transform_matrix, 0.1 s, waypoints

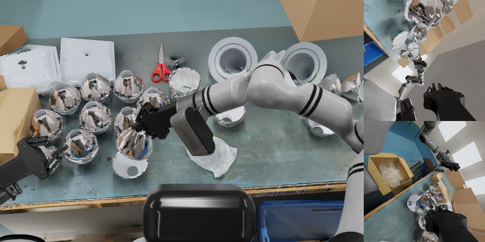R 347 106 198, 10 78 -62, 46 51 72, 5. L 259 249 273, 42 -88 24, 60 46 65, 16. Camera -82 12 879, 55 -1 -84, -2 -100 0
right matrix: -0.882 0.460 0.101 0.347 0.357 0.514 0.780 0.106 0.306 0.724 -0.618 0.198; gripper: 0.005
left matrix: 0.677 0.604 0.421 0.259 0.130 0.465 -0.876 0.249 -0.724 0.648 0.236 0.273; gripper: 0.016

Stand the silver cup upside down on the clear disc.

right matrix: -0.930 0.347 0.120 0.338 0.341 0.698 0.629 0.132 0.135 0.626 -0.768 0.165; gripper: 0.000
left matrix: 0.675 0.604 0.423 0.260 0.131 0.466 -0.875 0.249 -0.726 0.646 0.235 0.273
